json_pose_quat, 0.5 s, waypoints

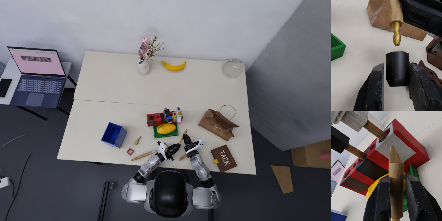R 308 -76 104, 90 39 -19, 14 -67 -73, 13. L 250 -38 64, 63 -76 -14, -63 -61 48, 21. Camera 66 27 1124, 35 2 -93, 8 -100 1
{"right": {"position": [0.308, -0.076, 0.104], "rotation": [0.374, -0.754, 0.164, -0.515], "gripper": 0.013}, "left": {"position": [0.250, -0.038, 0.064], "rotation": [0.418, 0.742, -0.140, 0.505], "gripper": 0.021}}

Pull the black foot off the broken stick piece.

{"right": {"position": [0.301, -0.065, 0.121], "rotation": [0.404, -0.690, 0.214, -0.561], "gripper": 0.000}, "left": {"position": [0.241, -0.031, 0.064], "rotation": [0.411, 0.745, -0.196, 0.487], "gripper": 0.000}}
